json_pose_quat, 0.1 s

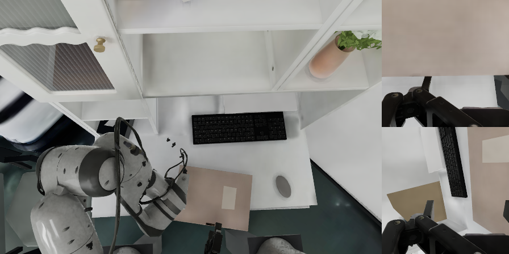R 121 -57 217, 87 -27 -41, -37 19 -91, 89. L 230 104 42, -19 -20 -96, -97 19 16, 89. Camera 221 53 1290, 26 -4 -97, -6 -100 2
{"right": {"position": [0.121, -0.057, 0.217], "rotation": [0.339, -0.473, 0.694, -0.425], "gripper": 0.089}, "left": {"position": [0.230, 0.104, 0.042], "rotation": [0.141, 0.635, -0.759, 0.016], "gripper": 0.089}}

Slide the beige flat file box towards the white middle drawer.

{"right": {"position": [0.081, -0.048, 0.157], "rotation": [0.396, -0.474, 0.617, -0.487]}, "left": {"position": [0.212, 0.091, 0.037], "rotation": [0.142, 0.656, -0.741, 0.019]}}
